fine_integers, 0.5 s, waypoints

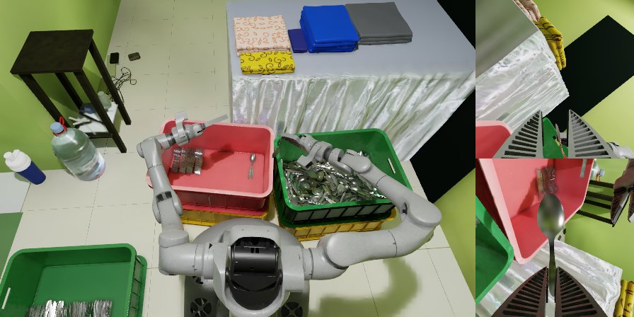R 632 -158 388, 66 64 -40, 0 52 85, 12. L 669 129 464, 45 -89 7, -57 -22 79, 39. Camera -197 41 1481, 54 1 -84, 3 -100 1
63178,-15770,38808,4537,21633,12087,1177,66950,12855,46390,15574,-1510,8974,3868

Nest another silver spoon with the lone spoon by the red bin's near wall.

57385,-5422,47195,-155,18465,16363,821,55781,7759,46799,14476,-3232,6528,3854
